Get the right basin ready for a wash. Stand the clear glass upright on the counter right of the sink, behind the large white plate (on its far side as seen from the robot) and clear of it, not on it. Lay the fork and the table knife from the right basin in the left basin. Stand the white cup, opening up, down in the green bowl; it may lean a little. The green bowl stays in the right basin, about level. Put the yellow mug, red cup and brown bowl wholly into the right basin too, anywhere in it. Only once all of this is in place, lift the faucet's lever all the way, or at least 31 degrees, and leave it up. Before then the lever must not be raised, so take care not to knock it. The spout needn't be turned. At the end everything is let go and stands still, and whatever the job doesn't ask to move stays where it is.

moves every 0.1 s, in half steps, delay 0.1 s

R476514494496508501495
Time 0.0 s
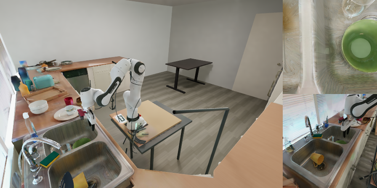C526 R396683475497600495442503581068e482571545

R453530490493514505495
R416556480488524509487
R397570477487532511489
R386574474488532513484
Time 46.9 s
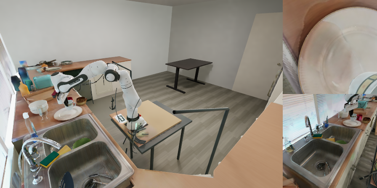C526 R318669540498599514486486598005e436582534

hold
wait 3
R517498472500502500495
R537496445500504500495
R563502410499508498495
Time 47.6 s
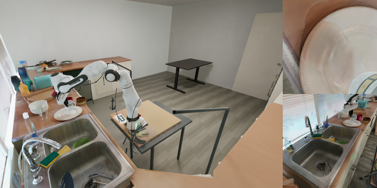C526 R319669537498599515488485598005e438581534

R574510400499510498495
R573530398499512498495
R571542399499514498495
R566560407499518496495
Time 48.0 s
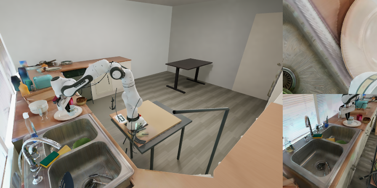C526 R333673516501599514495486599005e445578533

R561568411499518496495
R557578412497520497495
R555582413497520497495
R555582413497518497495
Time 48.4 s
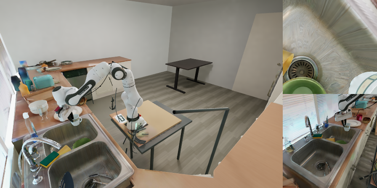C526 R346687498506599513509486599005e446578529

R554580411499516496495
R553578408499512498495
R550576406497508499495
R542578418
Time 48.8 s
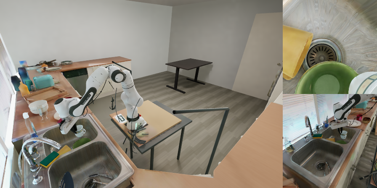C526 R358704479509599512518486597005e444581521

R537580435
R521582464
R513578482
R503566497
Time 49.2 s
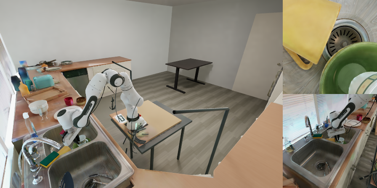C526 R364721468509599511519487597005e440587512

R503556497
R502536495
R502522495
R501506497
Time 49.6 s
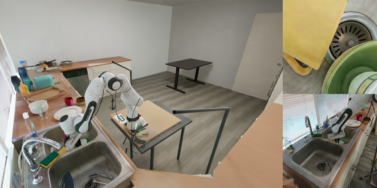C526 R365731467509599511519487597005e437591508

hold
hold
hold
R501502497500502500517
R499502498500502500517
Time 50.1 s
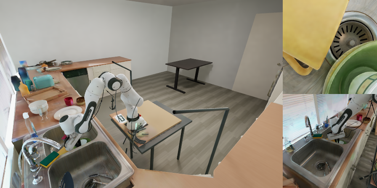C526 R365731467509599511519487597007e436591508

R500502500500502500513
hold
hold
hold
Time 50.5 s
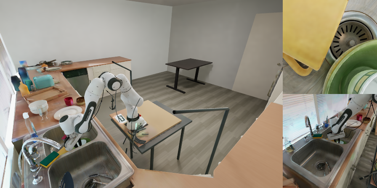C526 R365732467510599511520487597021e437591508

hold
R497470497
R495442493
R484412519
R475410548
R460424588
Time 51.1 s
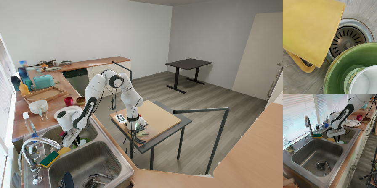C526 R362719468509599510521488597021e440587513

R458436603501500502500
R456442610500502504500
R457442608498504505500
R457442608498506505500
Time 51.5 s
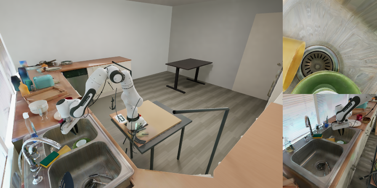C526 R353706489507599510523489597021e442581523

R454446611498506507500
R454448611499506509500
R455450609500508511500
R453448609498508511506
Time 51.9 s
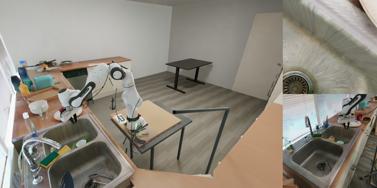C526 R342695512502600508529492596021e445578532

R453450609497508510506
R452450610499508509500
R453450607499506509500
R453452607499506509500
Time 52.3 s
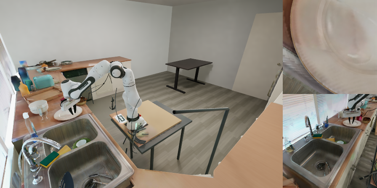C526 R332684535494600507535496594026e446577539

R452456610497508510500
R448464613499508509500
R446470612498506507500
R447476614498506507505
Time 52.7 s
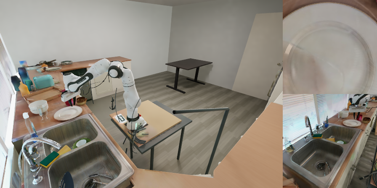C526 R322676558488599506541499591026e443578542

R447476614498506507505
R448482611500504506500
R448486607500504506500
R458490588500504504500
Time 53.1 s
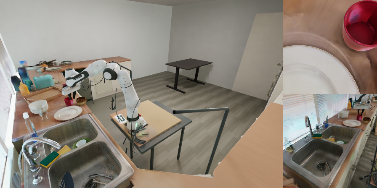C526 R311671582482598507544502590030e434582544

R469492571499502503500
R484494532
R495498508
R500500494
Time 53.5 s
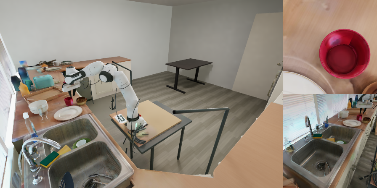C526 R305670594480598507546503589030e427587546

hold
R503498503
R503498501
hold
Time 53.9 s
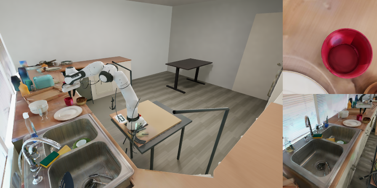C526 R305670594480598507546503589030e427587546

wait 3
R487508522
R473516542
R452530571
R440536580
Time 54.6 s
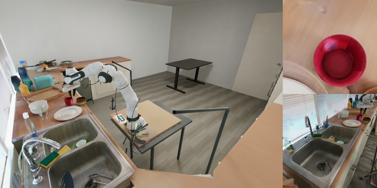C526 R302672600480598507546503589030e423590548

R449550558
R463562531
R477560507
R482552504
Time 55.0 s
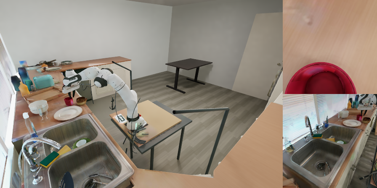C526 R294683610481598507546503589030e413601553

R491526504499500503469
R494508500499500503469
R497498499498500501483
R500500500498500501495
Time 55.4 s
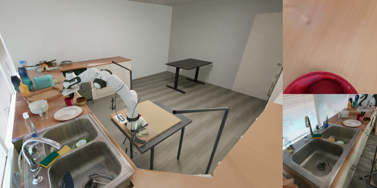C526 R293688610480598507546503589006e410604553

R498500501500500500495
R498500501500500500495
R498470501
R498440501
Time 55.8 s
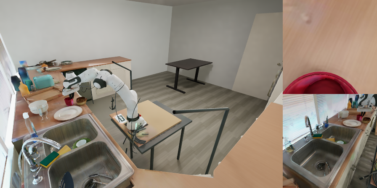C526 R293688610480598506546503589006e411603554

R502418499
R506422500
R503462503
R501492502
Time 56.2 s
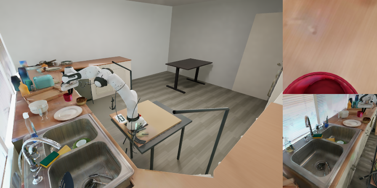C526 R293673610480598506546504589006e413601554

R500508500
hold
hold
hold
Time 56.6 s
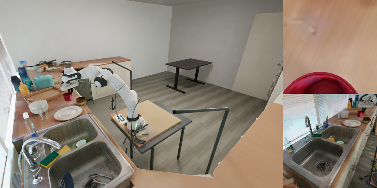C526 R293673610480598506546503589006e413600554

hold
R507498467
R514496435
R524496393
R532498379
R535502376
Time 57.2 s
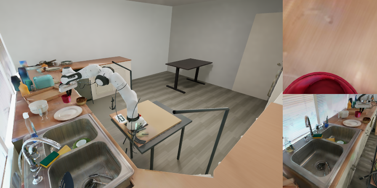C526 R295672595481598506546504589006e418594548

R535502376501502502495
R535504378
R537506377501504502495
R538508379
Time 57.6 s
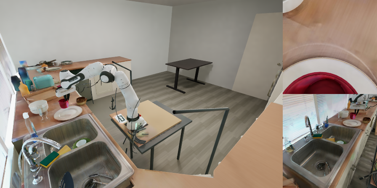C526 R302673568480598506547504588006e429585540

R538508379502504499495
R538508379
R537508377500504500495
R538510379
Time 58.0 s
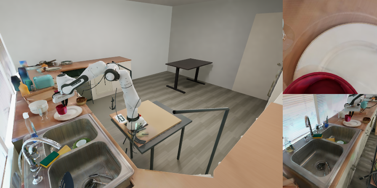C526 R310674542481598507549503587006e437581536

R539510381501504502495
R536514380
R535518378501504502495
R527542385
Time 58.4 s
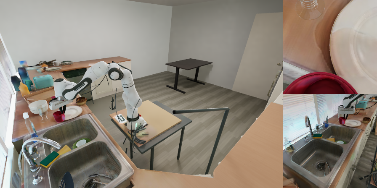C526 R318677515480598507551504586006e442579532

R519560392
R505590411
R496604422500502500495
R489612438
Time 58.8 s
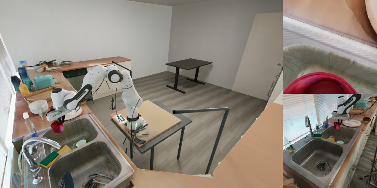C526 R322691494480598508552503586006e439583524

R485616442
R486614452
R487610460
R490592478
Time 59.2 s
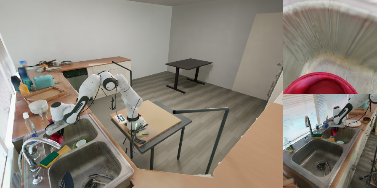C526 R320715483481598508552503585006e429594514

R492580490
R495566498
R497560497
R497540497
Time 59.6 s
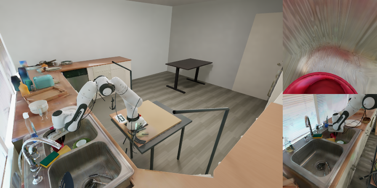C526 R319731481481598508552503585006e423602509

R497524499
R497506499500500500527
R500506500500500500527
R500504500500500500519
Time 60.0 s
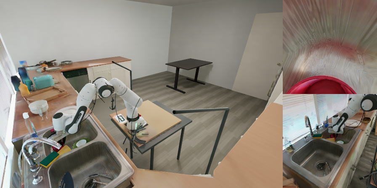C526 R319735481480598508552504585020e421605508

R500504500
R500504500
R500504500
hold
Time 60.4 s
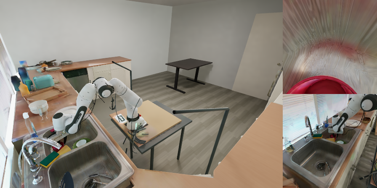C526 R319735481480598508552503585031e421605508

hold
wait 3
R506472498
R511442496
R518406513
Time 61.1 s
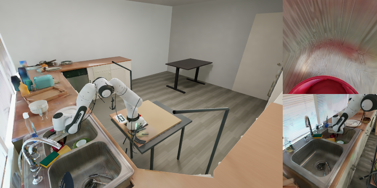C526 R319733480480598508552504585031e422603509

R518392532
R509390559500502500500
R504390569
R506396583498500501500
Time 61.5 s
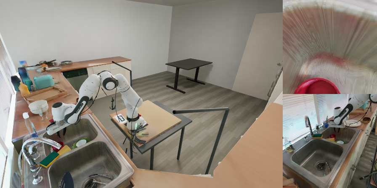C526 R321711487480598507553505585031e431591516

R510402588
R515420601498500501500
R517432609
R522452620
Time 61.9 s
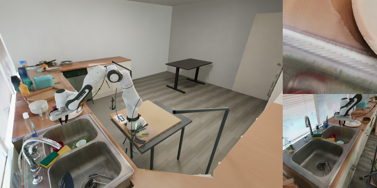C526 R322692506479598506553506584031e440581529

R525464623
R526472627
R524474628
R526474625
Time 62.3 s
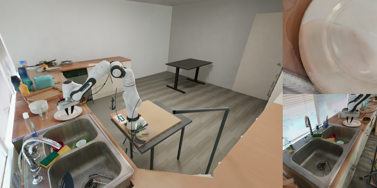C526 R325684532479598506553506584031e448576539

R526474625
R526474625
R526474625
R527476622
